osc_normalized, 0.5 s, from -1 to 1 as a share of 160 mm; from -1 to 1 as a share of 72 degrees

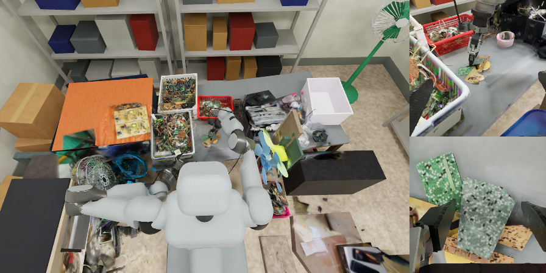R 681 -69 15, 7 23 -97, 68 -73 -12, 69. L 392 84 232, 79 -51 -35, -54 -84 0, 99. Camera -154 -2 1408, 51 0 -86, -2 -100 -1

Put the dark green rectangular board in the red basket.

[0.003, -0.001, 0.012, 0.005, 0.005, 0.002, 0.73, 0.000, 0.000, 0.000, 0.000, 0.000, 0.000, -1.00]
